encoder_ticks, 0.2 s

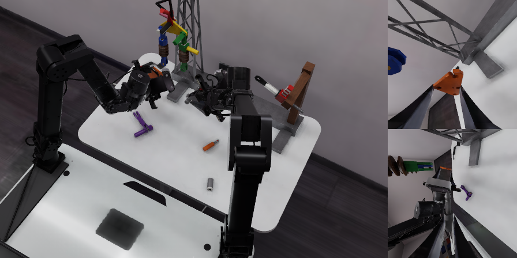R joints 28 102 66 -14 -48 48, 325 4 206, 4 86 -51, -3 -51 -86, 13. L joints -29 107 33 50 -36 50, 411 192 125, 92 15 -36, -25 -48 -84, 49. Camera -399 -397 1233, 51 27 -82, 48 -88 0
2361,3208,2804,1887,1505,2599,13,1716,3260,2424,2620,1635,2613,49

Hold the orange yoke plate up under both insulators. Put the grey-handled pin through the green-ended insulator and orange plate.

2361,3208,2804,1887,1505,2599,0,1706,3257,2422,2673,1603,2540,8
